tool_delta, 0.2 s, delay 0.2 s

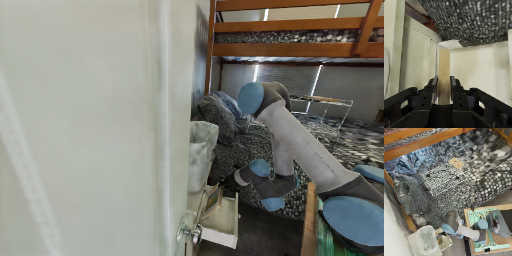R 185 586 680, -39 78 48, 81 54 -22, 17. Camera 500, 1 34 94, 100 -3 0

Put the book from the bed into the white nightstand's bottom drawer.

R477527561504500501486
